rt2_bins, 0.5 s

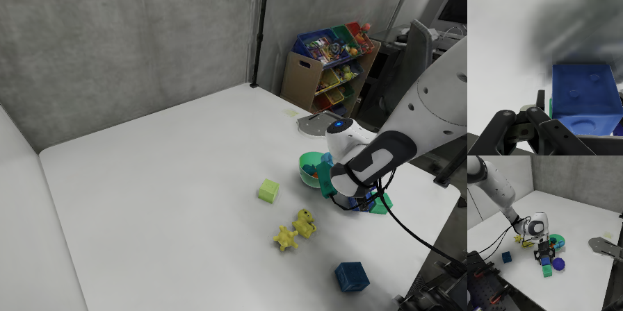R 490 -96 27, -29 -41 -87, 82 -57 0, 70. Camera 281 543 655, 65 -38 -67, -47 -88 4

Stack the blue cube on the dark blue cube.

0 128 128 128 129 128 128 168
